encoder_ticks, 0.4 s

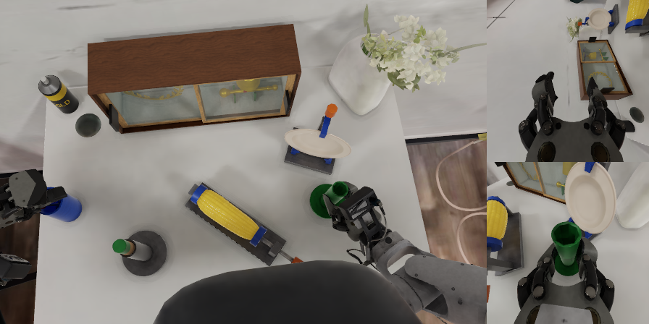R joints -36 -9 -14 -124 -25 25 -23, 357 -202 104, 82 46 -34, 49 -87 0, 37. L joints -78 4 96 -89 92 28 71, 368 325 300, 34 -94 0, 0 0 -100, 60. Camera 188 12 975, 28 -3 -96, -9 -100 0
1637,1947,1892,633,1759,2336,1783,37,1165,2095,3139,1033,3099,2372,2858,60

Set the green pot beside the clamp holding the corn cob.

1551,1855,2000,639,1735,2401,1848,0,1165,2095,3139,1033,3099,2372,2858,60
